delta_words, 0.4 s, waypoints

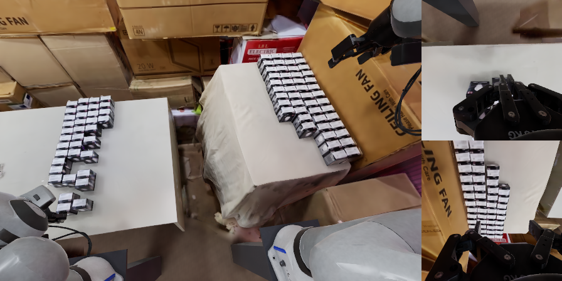R 392 382 438, -5 97 24, -98 0 -21, 88. L -500 842 75, 0 100 0, -99 0 -13, 9. Camera 914, 6 89 45, 100 -7 0

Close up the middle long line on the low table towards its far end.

R right 0 open 1 L left 4 down 34 away 22 tipaway 0 open 1
